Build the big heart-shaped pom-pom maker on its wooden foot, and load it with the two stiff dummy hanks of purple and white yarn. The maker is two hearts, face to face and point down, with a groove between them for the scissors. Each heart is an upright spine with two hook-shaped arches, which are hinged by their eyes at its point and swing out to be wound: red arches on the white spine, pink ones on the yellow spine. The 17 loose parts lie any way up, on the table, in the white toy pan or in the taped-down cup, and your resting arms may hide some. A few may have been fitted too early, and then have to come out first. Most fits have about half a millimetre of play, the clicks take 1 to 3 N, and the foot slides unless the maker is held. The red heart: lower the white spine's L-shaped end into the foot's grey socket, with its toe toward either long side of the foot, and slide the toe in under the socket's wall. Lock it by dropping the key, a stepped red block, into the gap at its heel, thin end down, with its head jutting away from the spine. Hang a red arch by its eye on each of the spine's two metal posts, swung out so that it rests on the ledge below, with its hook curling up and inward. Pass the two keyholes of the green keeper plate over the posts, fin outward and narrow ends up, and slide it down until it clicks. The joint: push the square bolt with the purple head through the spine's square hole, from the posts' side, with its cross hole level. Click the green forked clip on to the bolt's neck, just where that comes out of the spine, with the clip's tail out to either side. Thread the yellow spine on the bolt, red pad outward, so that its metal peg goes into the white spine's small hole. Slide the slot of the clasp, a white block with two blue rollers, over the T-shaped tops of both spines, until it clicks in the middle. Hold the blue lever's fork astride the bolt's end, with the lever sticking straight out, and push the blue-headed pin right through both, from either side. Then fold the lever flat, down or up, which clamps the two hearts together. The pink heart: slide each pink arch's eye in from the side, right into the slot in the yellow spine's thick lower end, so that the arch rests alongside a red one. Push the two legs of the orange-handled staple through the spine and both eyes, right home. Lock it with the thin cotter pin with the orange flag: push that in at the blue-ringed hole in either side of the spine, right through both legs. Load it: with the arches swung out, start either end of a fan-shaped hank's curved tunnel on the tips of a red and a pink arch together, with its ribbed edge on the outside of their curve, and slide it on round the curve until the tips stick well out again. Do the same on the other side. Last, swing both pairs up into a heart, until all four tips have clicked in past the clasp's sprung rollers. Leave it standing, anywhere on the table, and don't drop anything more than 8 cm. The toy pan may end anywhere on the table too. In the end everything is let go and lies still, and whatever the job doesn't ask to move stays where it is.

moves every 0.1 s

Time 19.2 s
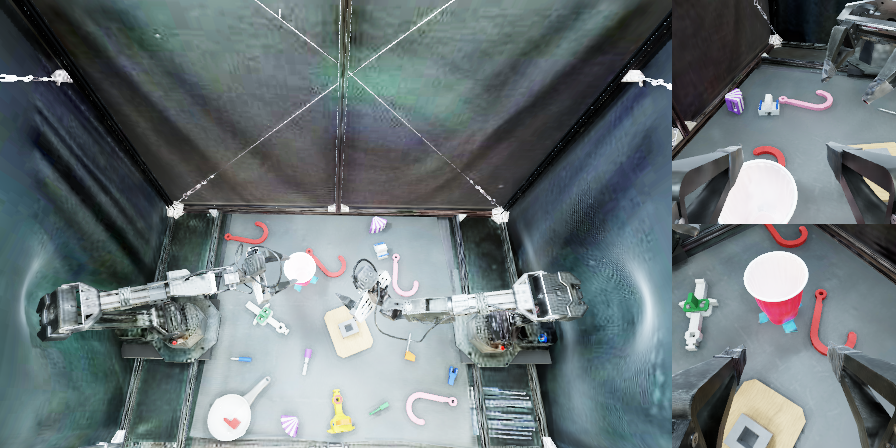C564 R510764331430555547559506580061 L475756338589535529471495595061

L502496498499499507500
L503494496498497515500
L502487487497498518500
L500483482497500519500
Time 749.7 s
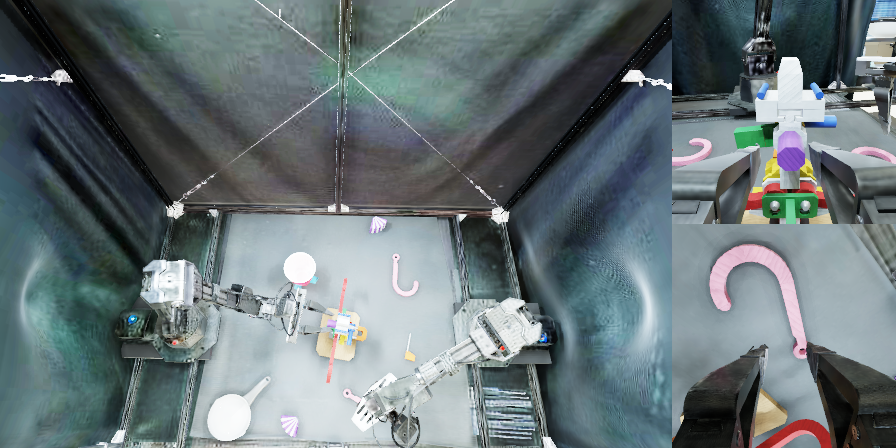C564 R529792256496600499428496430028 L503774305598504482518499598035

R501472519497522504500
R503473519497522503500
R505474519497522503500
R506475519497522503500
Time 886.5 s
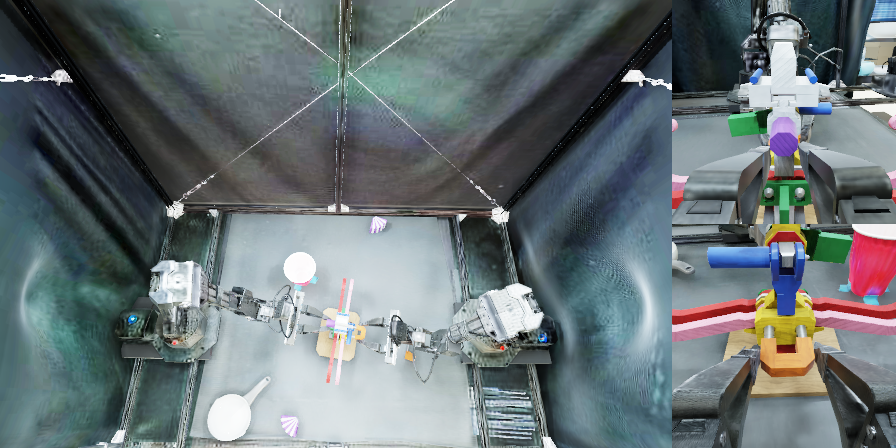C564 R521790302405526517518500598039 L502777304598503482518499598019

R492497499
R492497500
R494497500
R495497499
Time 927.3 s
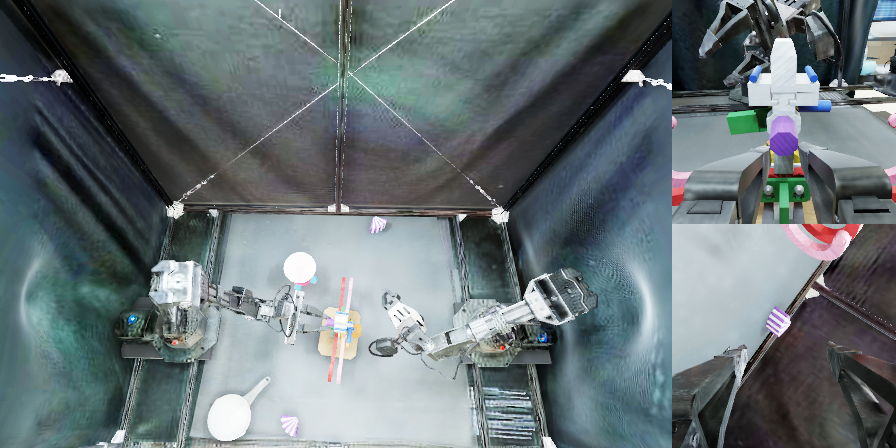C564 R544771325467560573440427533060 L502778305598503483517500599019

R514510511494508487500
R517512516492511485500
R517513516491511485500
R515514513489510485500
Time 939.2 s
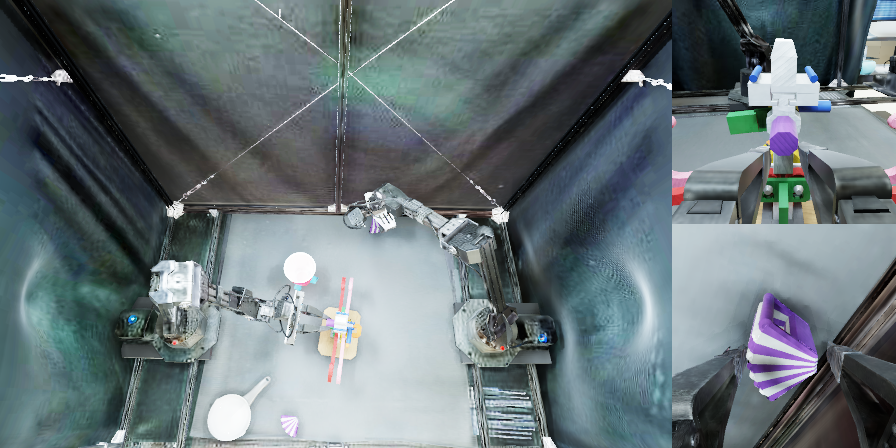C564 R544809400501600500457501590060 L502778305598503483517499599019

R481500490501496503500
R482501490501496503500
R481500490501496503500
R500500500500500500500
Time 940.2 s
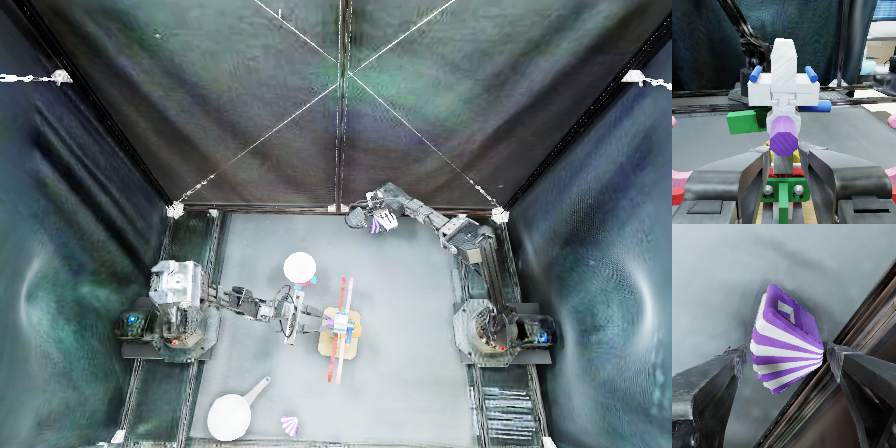C564 R546809400503600499457502590060 L502778305598503483517499599019

R485501496500497506500
R485501495500497506500
R484501493500497506500
R483500492499497506500
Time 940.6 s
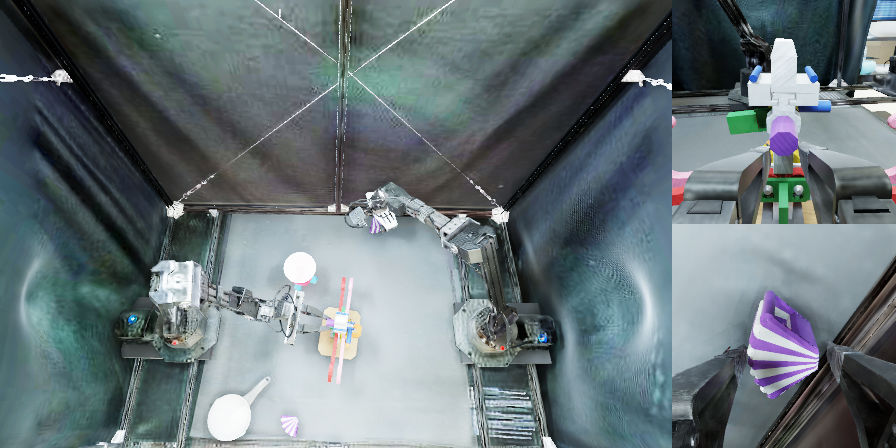C564 R544809400498600499457501590060 L502778305598503483517499599019

R483501490499496506500
R485500491499497505500
R486500492500498504500
R488500492500498502500
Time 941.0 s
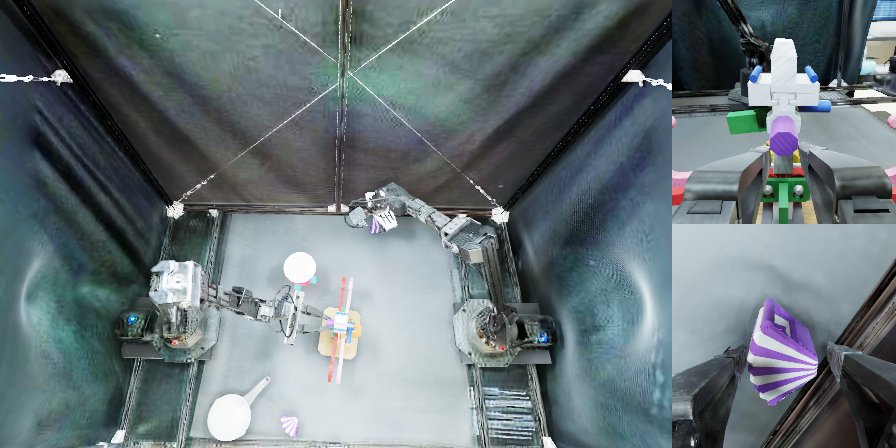C564 R543809400495600498456500590060 L502778305598503483517499599019

R488500493500498502500
R488500493500498502500
R488500493500498502500
R489500493500498502500
R488500493500498502500
R488500492500497502500
R488500493500498502500
R489500493500498502500
R489500493500498502500
R488500492500497502500
R488499493500498502500
R489500492
R488500493498498503500
R488500493497498505500
R488500494497498504494
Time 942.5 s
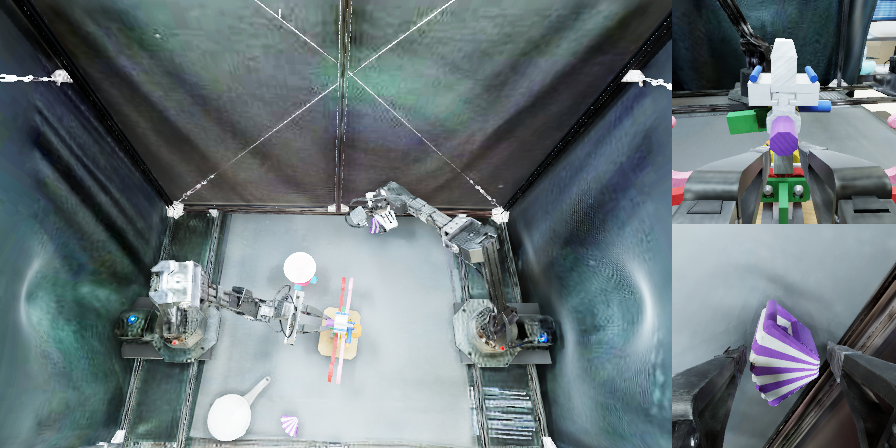C564 R543809399493600496456501590059 L502778305598503483517499599019

R487500495499498503494
R487500494500498503500
R487502494500498503500
R487502493500498502500
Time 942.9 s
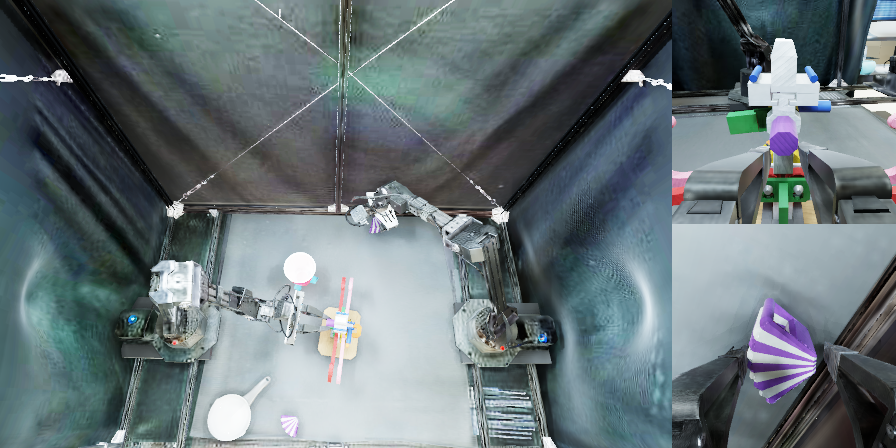C564 R543809400492600495456501590055 L502778305598503483517499599019

R488502493
R488501493
R488502493
R488502493
R488502493
R488502493
R490502493
R490502494
R490501493
R490502493
R490502493
R489501494
R490502493
R492502494
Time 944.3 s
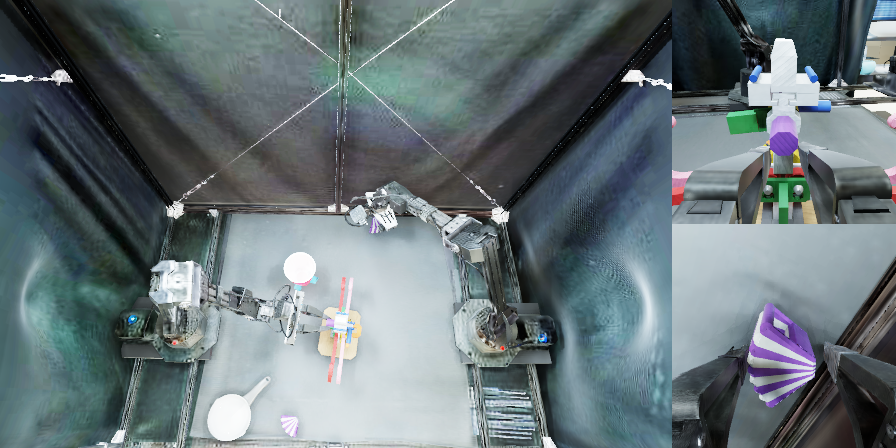C564 R542809399491600495456500590055 L502778305598503483517499599019

R493502495
R493502495
R493501495
R493502495
R493501496
R493502495
R494501496
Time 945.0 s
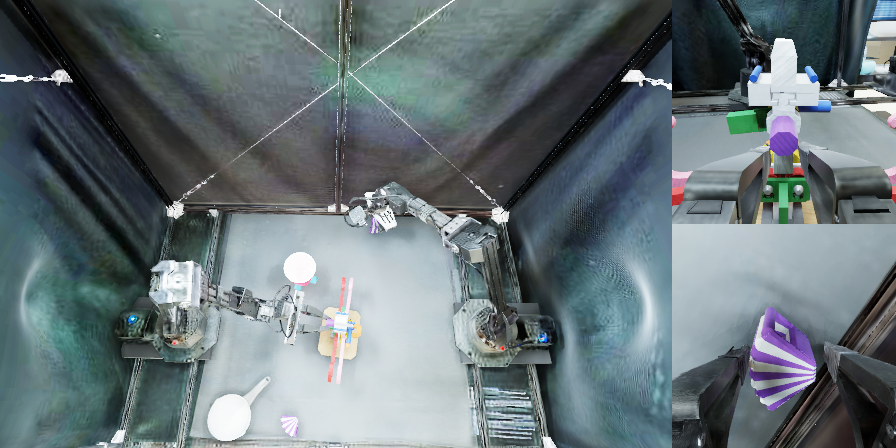C564 R541809399491599495456500590055 L502778305598503483517499599019

R495501497
R495501497
R497501498
R498501499
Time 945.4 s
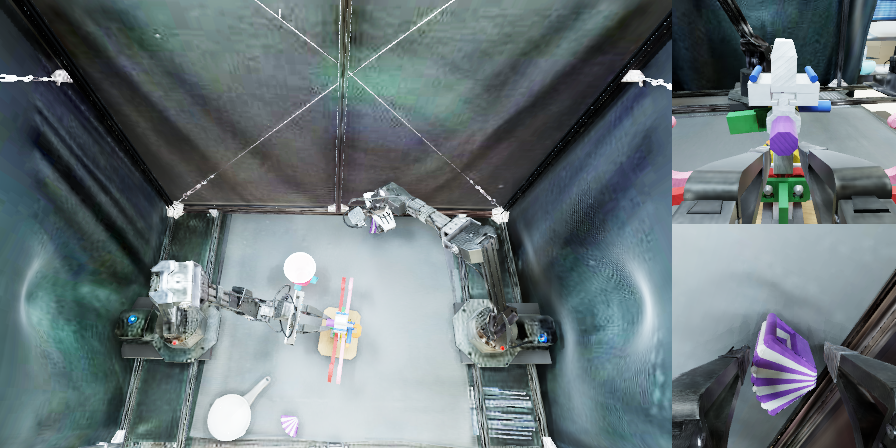C564 R540809398491599495455500589055 L502778305598503483517499599019

R500502500
hold
R500501501500500500460
R500501501500500500460
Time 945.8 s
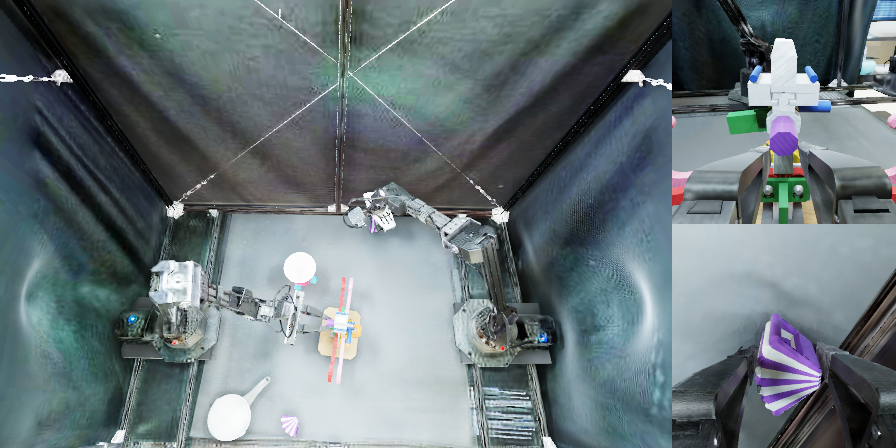C564 R540809398491599495455500589043 L502778305598503483517499599019

R499501500500500500460
R500501500500500500460
R499501500500500500460
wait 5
R500486494
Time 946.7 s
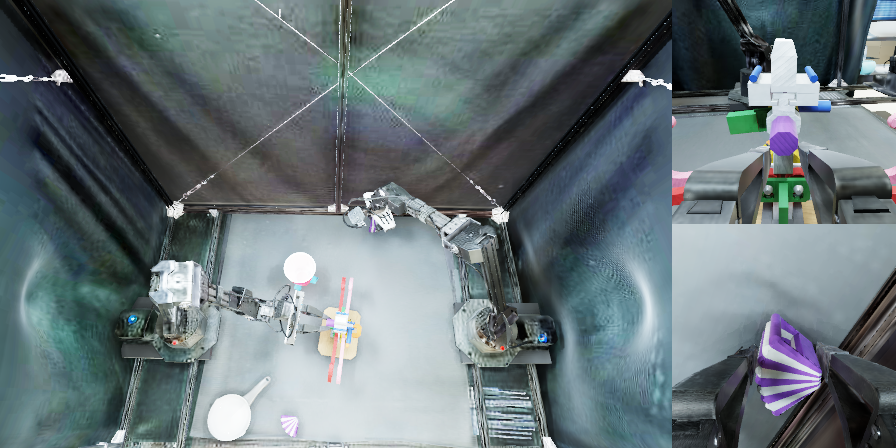C564 R540809398491599495455500589043 L502778305598503483517499599019

R501472487
R505456488503501501490
R510448493506502502490
R507447496511504507490
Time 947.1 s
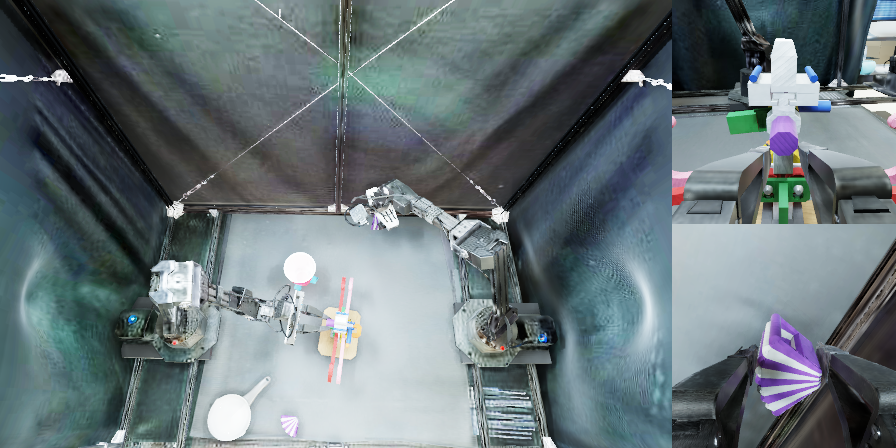C564 R541796395489599499456496590043 L502778305598503483517499599019

R502448494514506511490
R488454487515506515490
R476460478513504518490
R471469472510503518490
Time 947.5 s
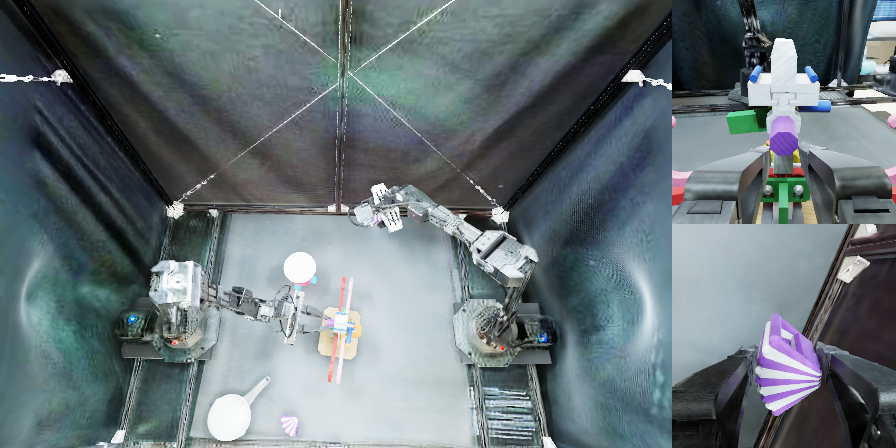C564 R536780391471594516464474590043 L502778305598503483517499599019

R471475471507503517490
R476481474505503514490
R477483474504504514490
R477483472503504515490
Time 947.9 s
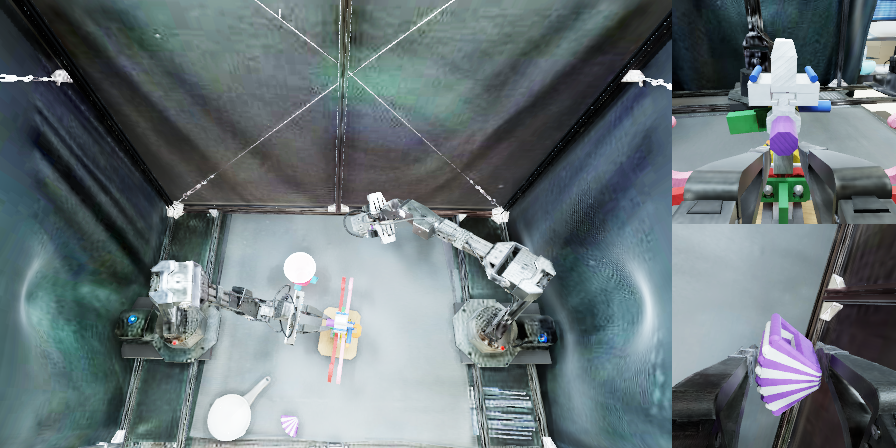C564 R526773382455586523473462589043 L502778305598503483517499599019

R477485472502503515490
R478485470501503516490
R479485469500504516490
R481487471500504515490
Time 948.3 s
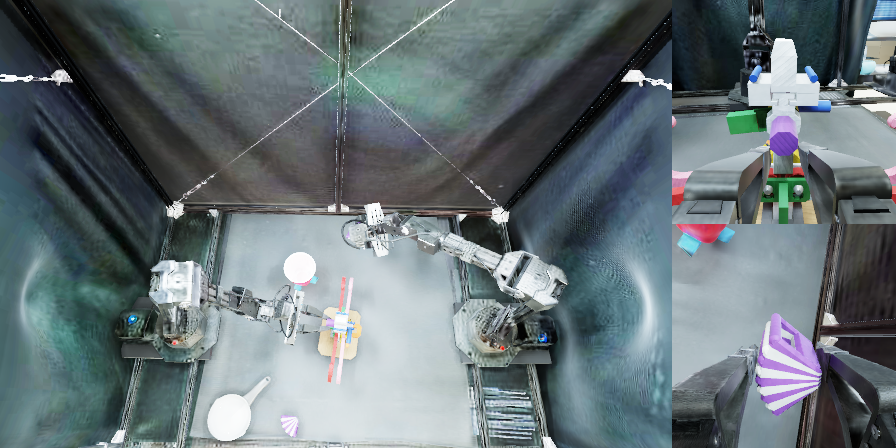C564 R518767372441576526484457589043 L502778305598503483517499599019

R482488469499504516490
R483488468498505517490
R486488472498504514490
R487490470497504515490
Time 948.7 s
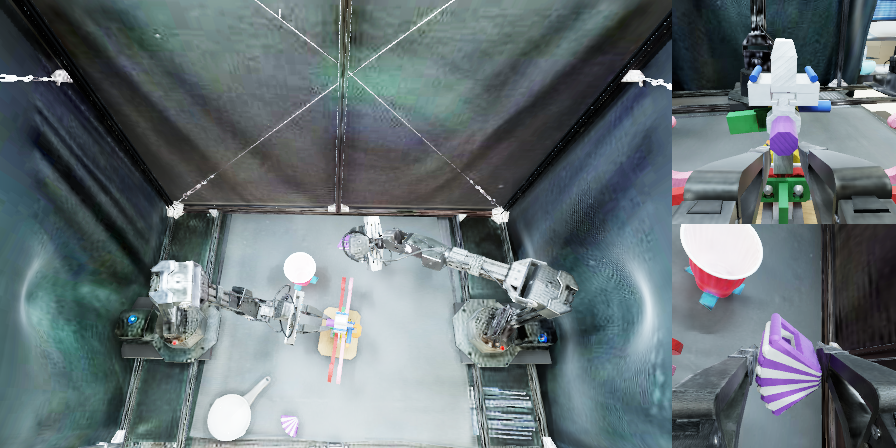C564 R512763362430566528495456590043 L502778305598503483517499599019

R488489467496505517490
R492493474496505513490
R493493472495505514490
R495492470494506517490
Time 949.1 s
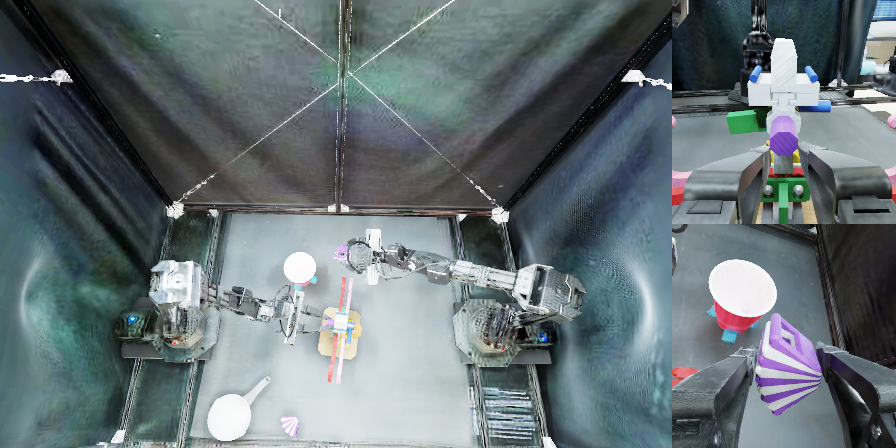C564 R508758351420552529509461592043 L502778305598503483517499599019

R496491466492507520490
R499493465491507520490
R504495469491506520490
R507495472493506519490
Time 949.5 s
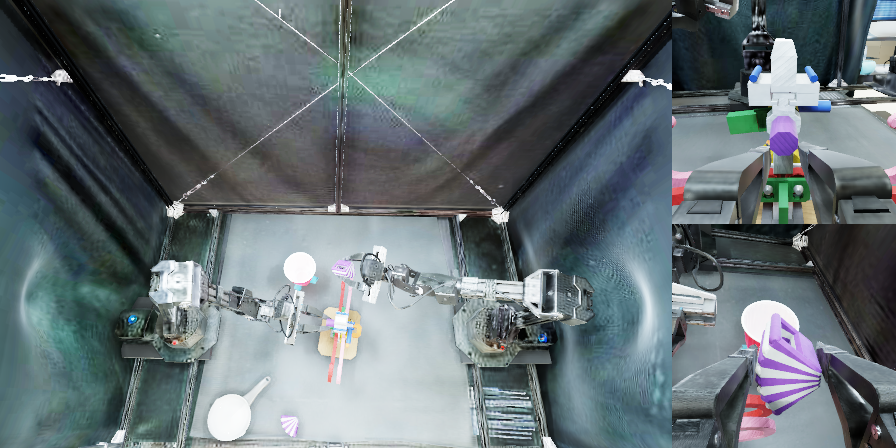C564 R508754339412534532525477594043 L502778305598503483517499599019

R510498474493506518490
R513500476491507519490
R516502480490508519490
R519503484491508519490
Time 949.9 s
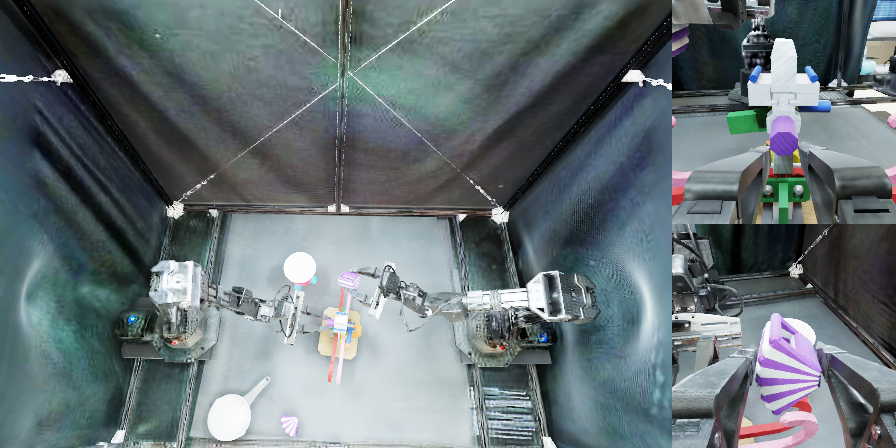C564 R512753331409516537537496593043 L502778305598503483517499599019

R522504487492507519490
R525506489492506519490
R526509489494504519490
R526511490495502519490
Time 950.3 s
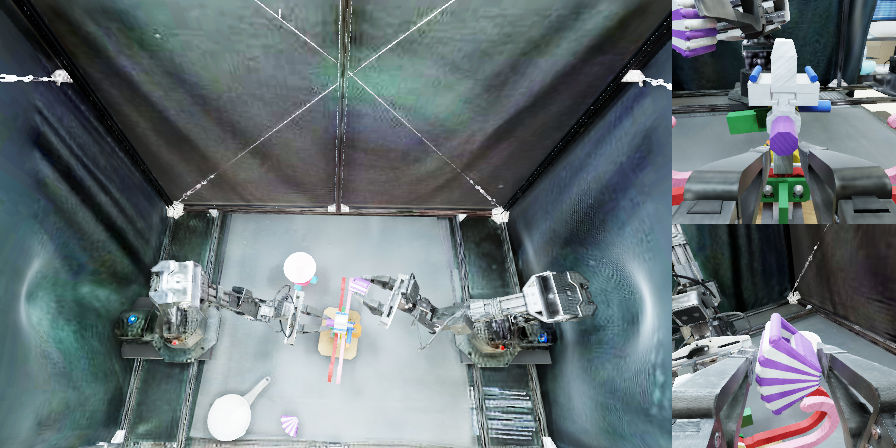C564 R520752327410496543542517589043 L502778305598503483517499599019

R524514489496498518490
R521517488496494518490
R512529487495489513490
R505539488493485508490
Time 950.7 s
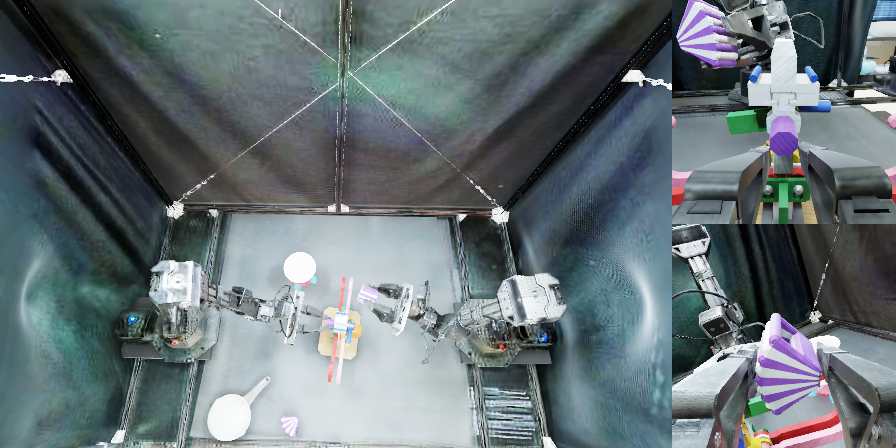C564 R525756323410480539531531590043 L502778305598503483517499599019

R503532494496489503490
R501534500495491498490
R500537500493490496490
R499539502492491495490
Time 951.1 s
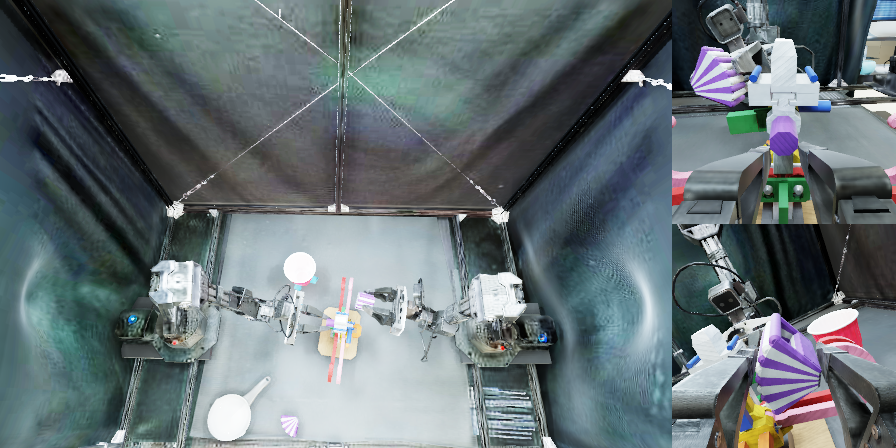C564 R524768322405481526517540590043 L502778305598503483517499599019

R500530502494494496490
R498525501496495496490
R497522502497497497490
R497518504497498497490
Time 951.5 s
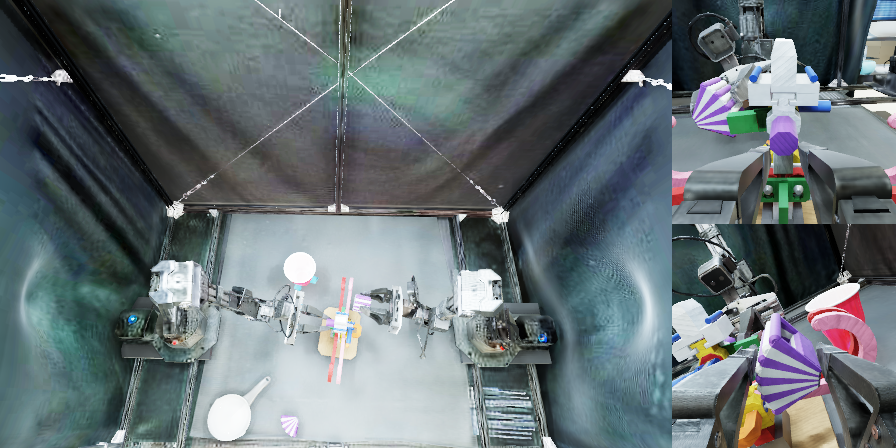C564 R522775322404484522514544589043 L502778305598503483517499599019

R498515503497498498490
R499514502498499498490
R500513501498499498490
R500512502498499498490
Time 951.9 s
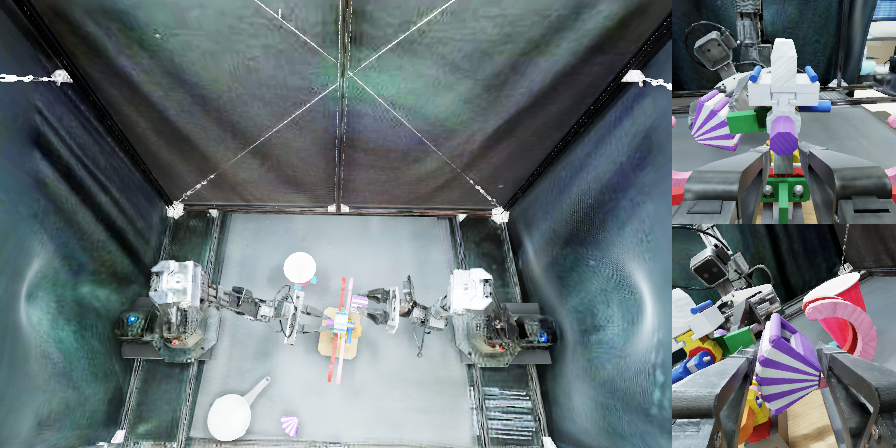C564 R520779323403486521513545588043 L502778305598503483517499599019

R500512502498499498490
R501511503
R503509502
R503506501
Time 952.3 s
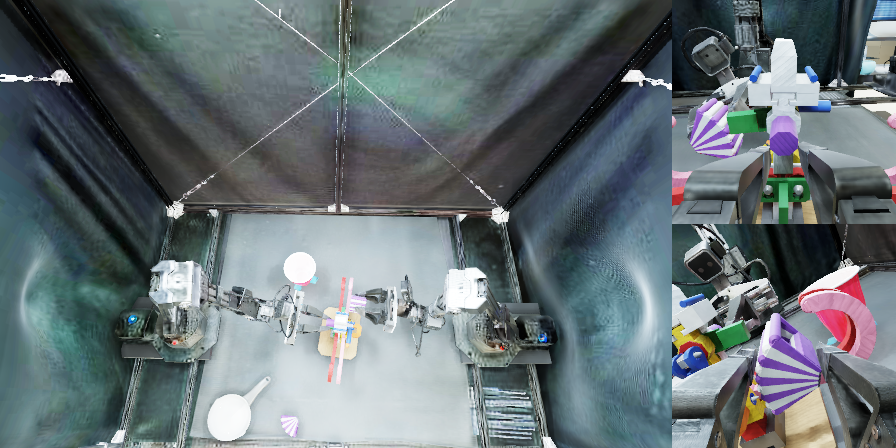C564 R519781323403487521512546588043 L502778305598503483517499599019

R504505501
R504504501
R504504501
R504505501
R504504501
R504504501
R504504501
R504505501
R504505500
R504504501
R504504501
R498503502499499497490
R493502504499498496490
R489500505
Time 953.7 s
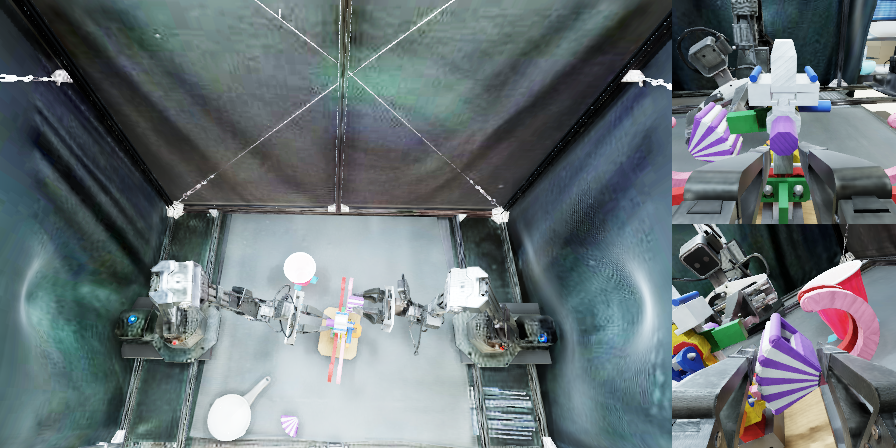C564 R517782323402489519512546588043 L502778305598503483517499599019

R488499505
R488498504
R490498503
R493498503
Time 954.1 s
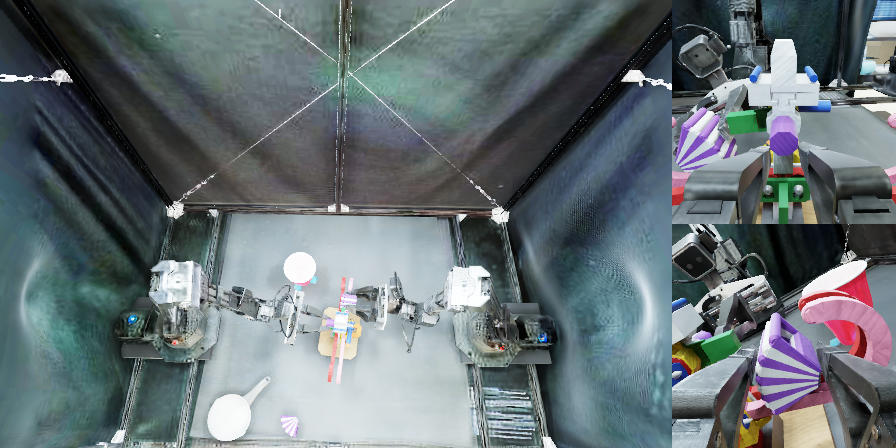C564 R512782325402490519512547588043 L502778305598503483517499599019

R497498502
R497498502
R496498503
R495499503
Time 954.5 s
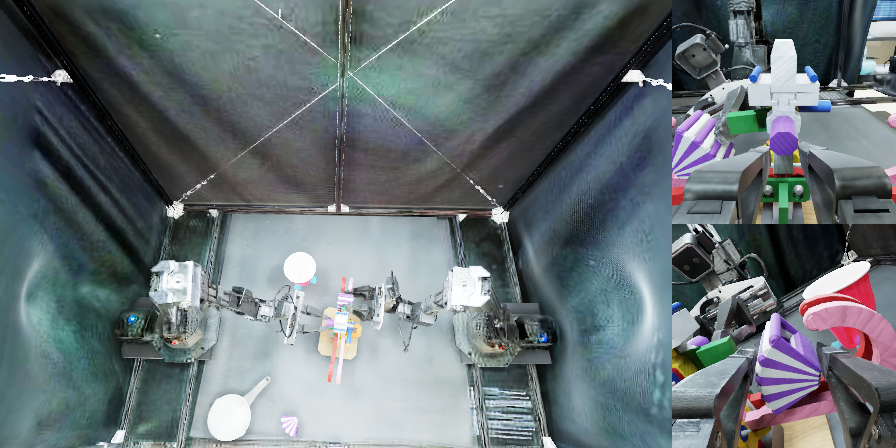C564 R509781325402490519512547588043 L502778305598503483517499599019

R495498503
R498500502
hold
R502501501
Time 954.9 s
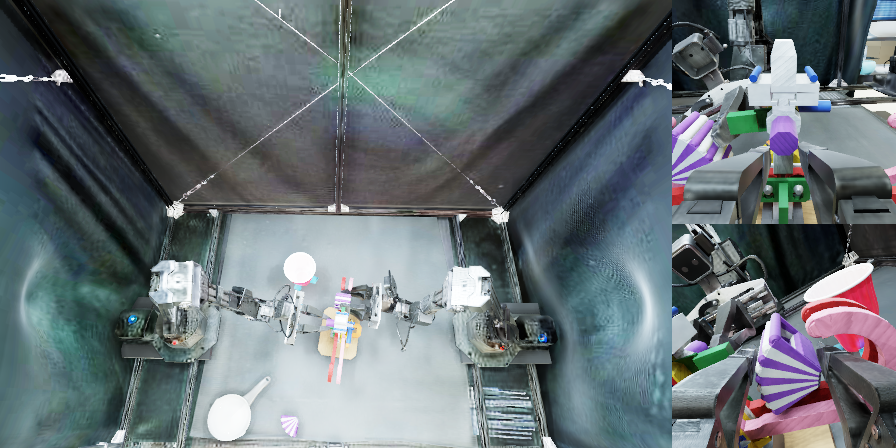C564 R508781326402490519512547588043 L502778305598503483517499599019

R503500501
R503500501
R503500501
R503500501
R503500501
R503500501
R503500501
R503501501
R503500501
R503500501
R504500501
R506499502
R506499502
R506500501
R505500501
R505500502
R505500501
R506501501
R506500501
R506501501
R505500501
R505500501
R505500501
R505500501
R506501501
R505501501
R503500500
hold
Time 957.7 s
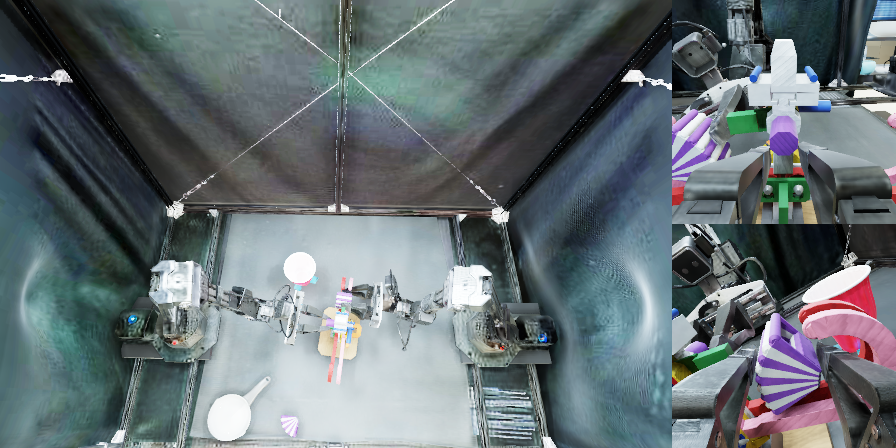C564 R509781326402490519512546588043 L502778305598503483517499599019

hold
hold
hold
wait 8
R500499502493500501490
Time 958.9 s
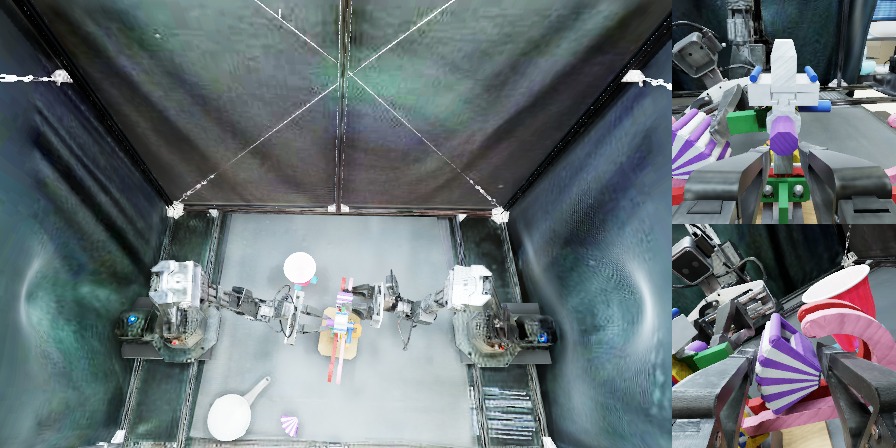C564 R509781326402490519512548587043 L502778305598503483517499599019

R500497505486500502490
R500498505489500501490
R501498505488500501490
R501499504485500502490
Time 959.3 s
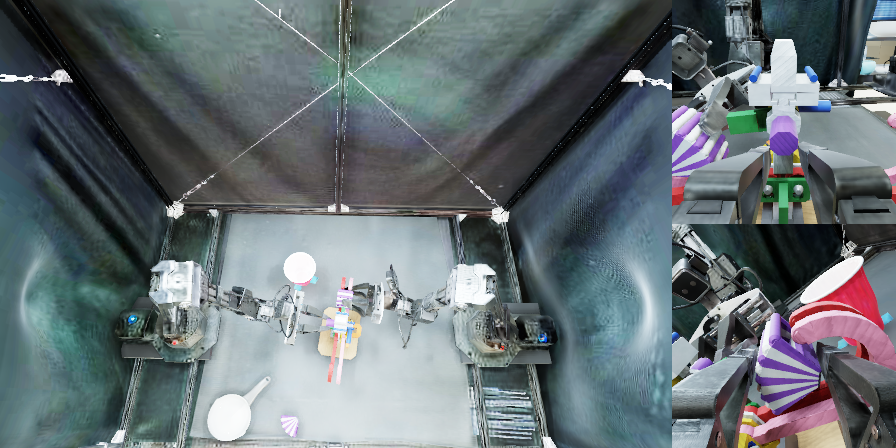C564 R509780328402491520510562578043 L502778305598503483517499599019

R501498504482500502490
R500498505481500502490
R501499506481500502490
R501499506482500502490
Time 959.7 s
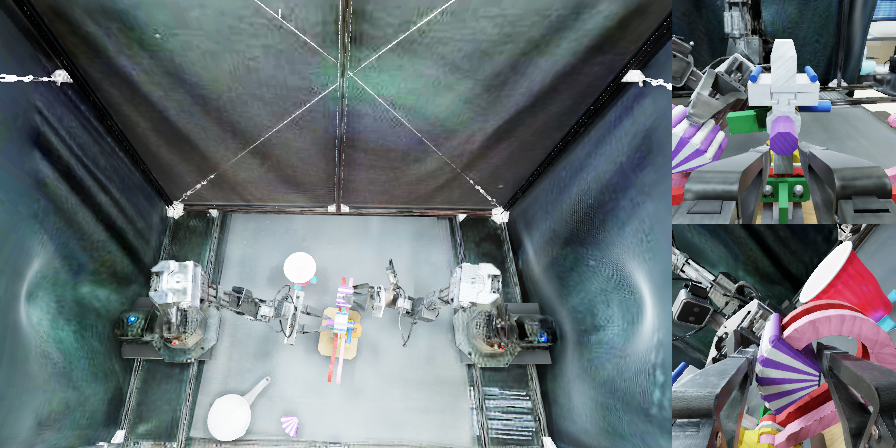C564 R510779329403493521508578562043 L502778305598503483517499599019

R500500503489500501490
R500500501496500500490
hold
hold
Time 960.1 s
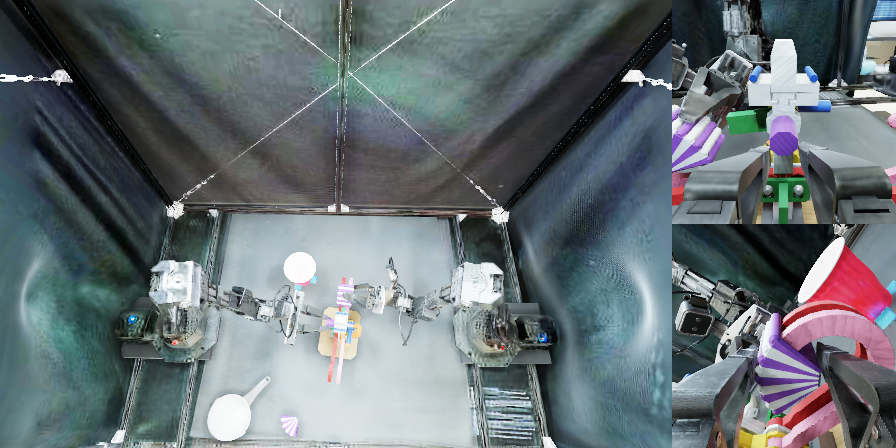C564 R510779330403494522507584554043 L502778305598503483517499599019

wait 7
R500500503494500501490
R500500505487500502490
R501500507483501502490
R501500507483501502490
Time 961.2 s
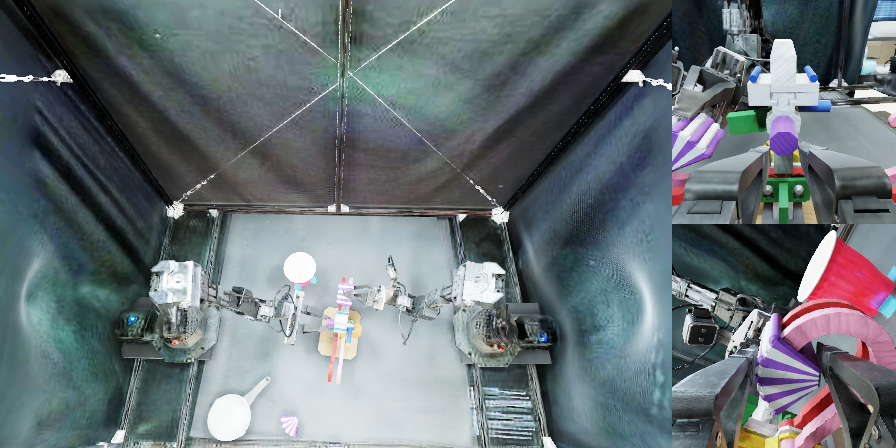C564 R510779331403495522505591540043 L502778305598503483517500599019

R501500507483501502490
R501501507482501502490
R501501508482501502490
R501502506482500501490
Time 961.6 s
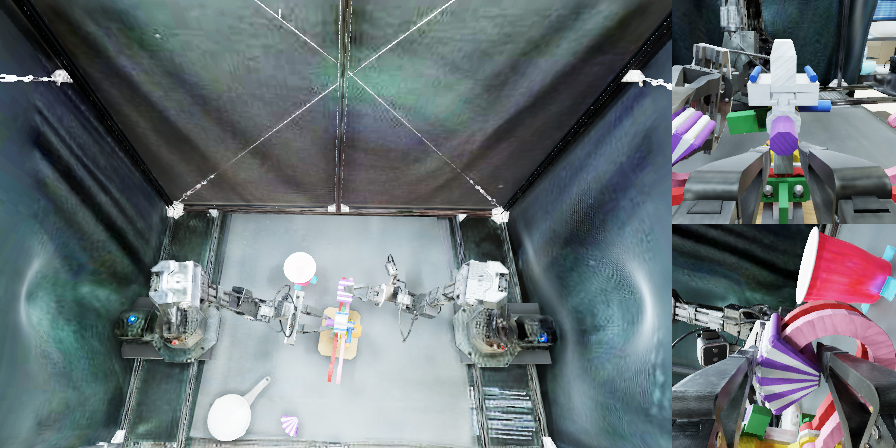C564 R510779333403497523502598519043 L502778305598503483517499599019

R501502504489500501490
R501502503496500500490
hold
hold
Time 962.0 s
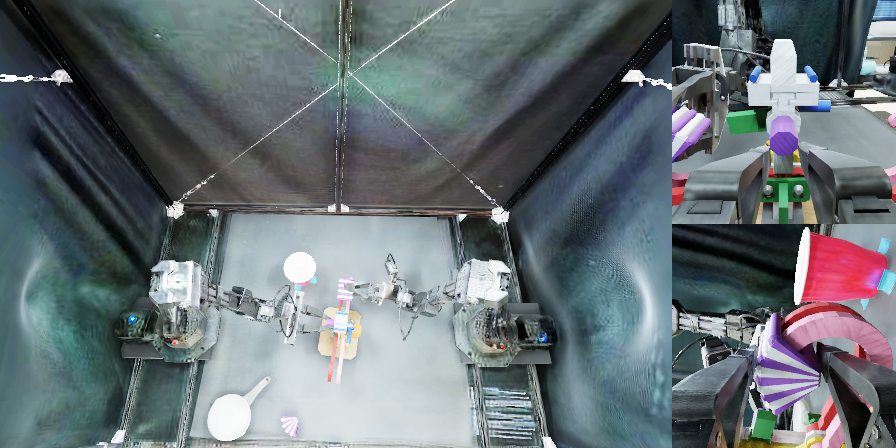C564 R510779334403498523501599513043 L502778305598503483517499599019

hold
R500502502494500500490
R500503504488500501490
R501502505485501502490
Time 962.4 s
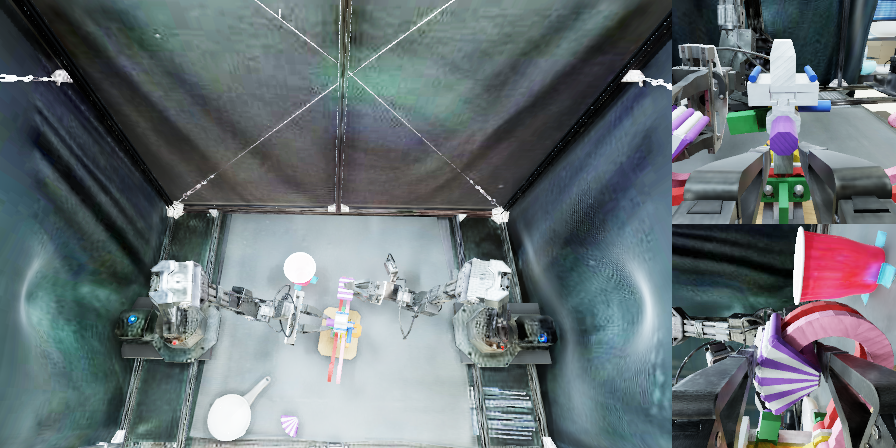C564 R510779334403499523500600503043 L502778305598503483517499599019

R500502504484500502490
R500502503484500502490
R500503504484500501490
R500503504484500501490
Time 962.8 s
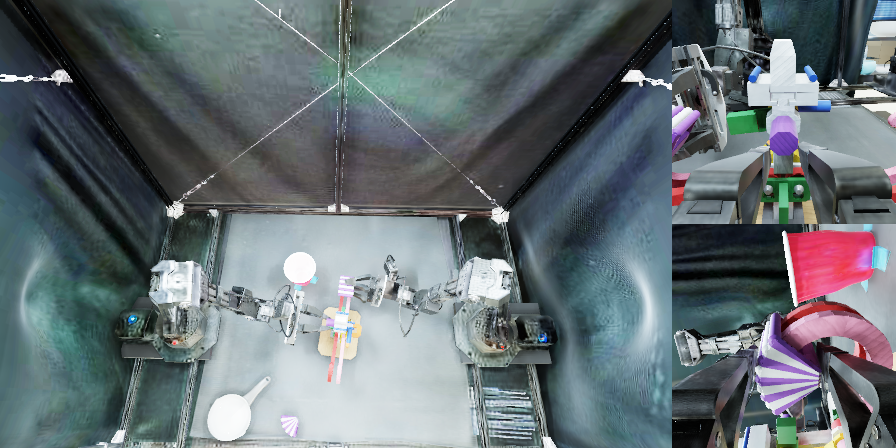C564 R511780336403502524497598482043 L502778305598503483517499599019

R500504503484500501490
R499502501491499501490
R499502500497499500490
R499501500
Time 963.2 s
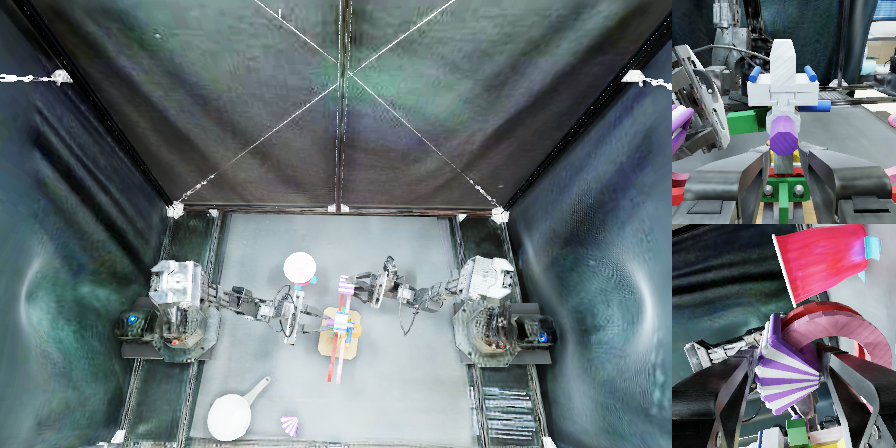C564 R511780336403503523496596471043 L502778305598503483517499599019

R498502500
R498501500
hold
R499502499
hold
hold
R498501499
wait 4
R499499497
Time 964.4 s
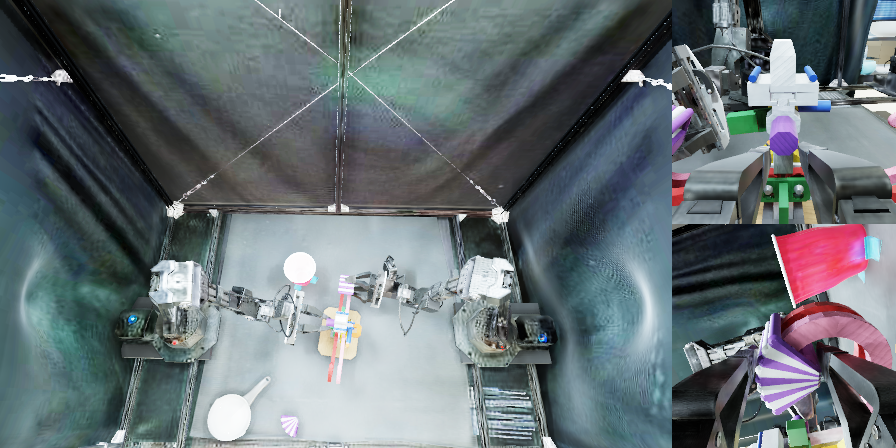C564 R511780337403503523496596471043 L502778305598503483517499599019

R499498495501499501490
R499498495
R500499495
R500500496
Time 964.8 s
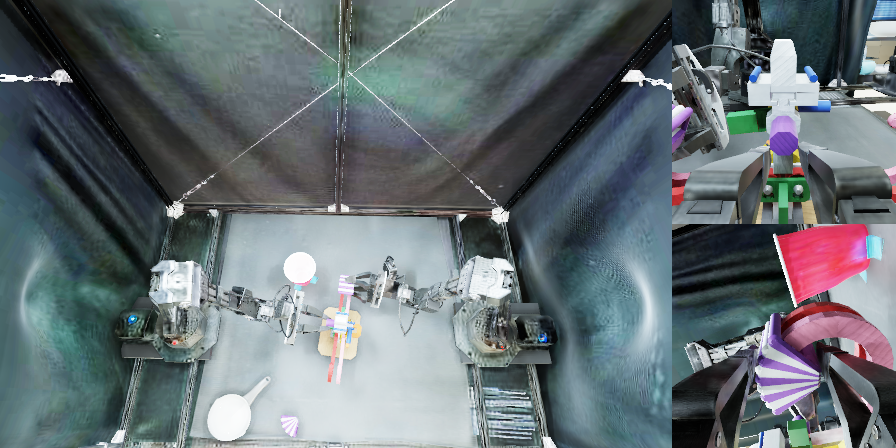C564 R511780336403503523496596471043 L502778305598503483517499598019

R500500496
R500500496
R500500497
R500500496
R500500496
R500500496
R500501496
R500500497
R500500497
R500500497
R500500496
R500502499495500501490
R499503502490501502490
R500504503490501502490
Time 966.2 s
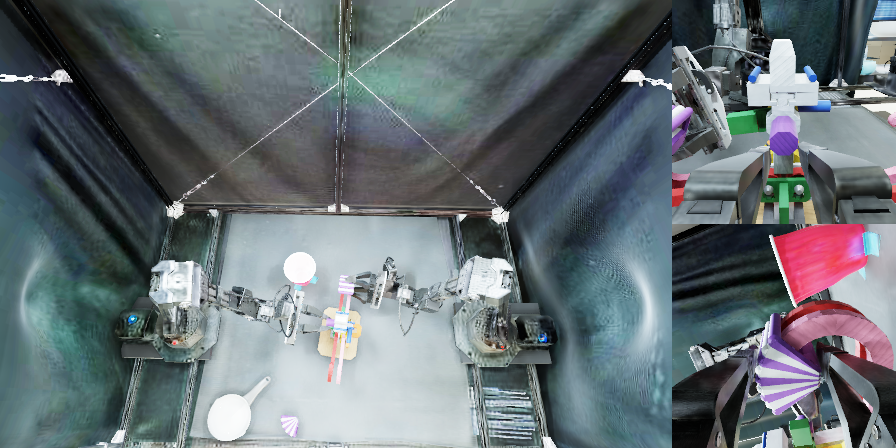C564 R511780337403503523495594466043 L502778305598503483517500599019

R500504503486500502490
R500504504483500502490
R500505504482500502490
R500504503482500503490
